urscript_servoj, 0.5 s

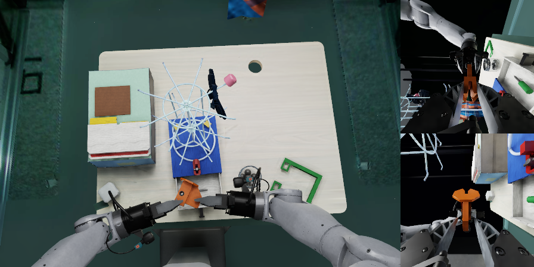R joints -83 -51 22 -60 88 25 67, 198 -36 166, 11 99 0, -3 0 -100, 32. L joints 100 -54 -41 -69 94 -22 57, 202 18 166, 31 -95 -1, -3 0 -100, 22. Camera 149 -38 1163, 23 -1 -97, -5 -100 0
servoj([-1.4484, -0.8939, 0.3858, -1.0420, 1.5389, 0.4321, 1.1754]) # right
rq_move(151) # right
servoj([1.7378, -0.9431, -0.7242, -1.2057, 1.6329, -0.3840, 1.0028]) # left
rq_move(184) # left

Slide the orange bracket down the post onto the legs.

servoj([-1.4467, -0.9102, 0.3868, -1.0520, 1.5445, 0.4330, 1.1485]) # right
rq_move(150) # right
rq_move(255) # left
